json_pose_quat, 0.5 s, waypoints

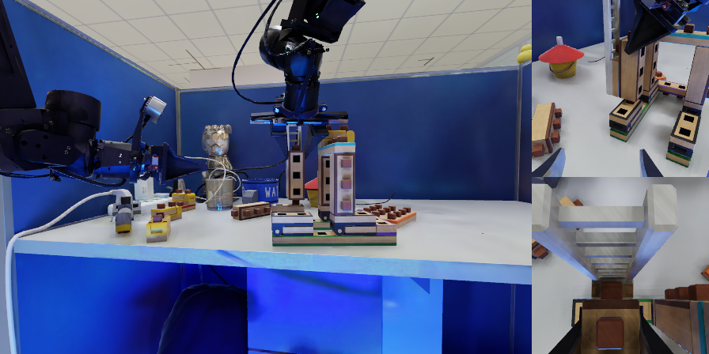R 425 -78 147, 60 1 -80, 1 -100 0, 31. L 370 100 126, 47 -88 -8, -88 -47 1, 45. Camera -54 -23 124, 100 1 -4, 1 -100 -1
{"right": {"position": [0.425, -0.078, 0.147], "rotation": [0.003, -0.949, -0.003, -0.314], "gripper": 0.031}, "left": {"position": [0.370, 0.100, 0.126], "rotation": [0.351, 0.631, -0.375, 0.582], "gripper": 0.045}}

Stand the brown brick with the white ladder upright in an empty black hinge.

{"right": {"position": [0.421, -0.078, 0.142], "rotation": [-0.001, -0.951, -0.004, -0.310], "gripper": 0.018}, "left": {"position": [0.364, 0.098, 0.127], "rotation": [0.360, 0.622, -0.386, 0.578], "gripper": 0.046}}
